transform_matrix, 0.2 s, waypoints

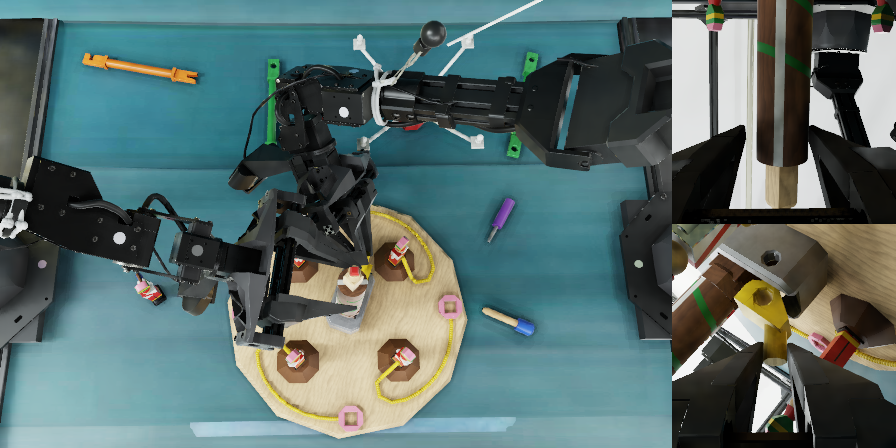R 8 -24 79, -73 -34 -60, 69 -37 -62, 13. L -53 -1 182, -12 -90 -41, 99 -12 -3, 36. Camera -160 12 775, 28 -1 -96, 0 -100 1
right matrix: 0.010 0.688 -0.726 0.008 0.862 -0.373 -0.342 -0.024 -0.507 -0.622 -0.597 0.079; gripper: 0.013
left matrix: 0.019 0.992 -0.121 -0.053 0.416 -0.118 -0.902 -0.001 -0.909 -0.034 -0.415 0.182; gripper: 0.036

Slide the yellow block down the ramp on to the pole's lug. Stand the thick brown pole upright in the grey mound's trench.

right matrix: 0.003 0.686 -0.728 0.005 0.852 -0.382 -0.357 -0.024 -0.523 -0.619 -0.586 0.066; gripper: 0.000
left matrix: 0.021 0.992 -0.121 -0.053 0.415 -0.119 -0.902 -0.001 -0.909 -0.032 -0.415 0.182
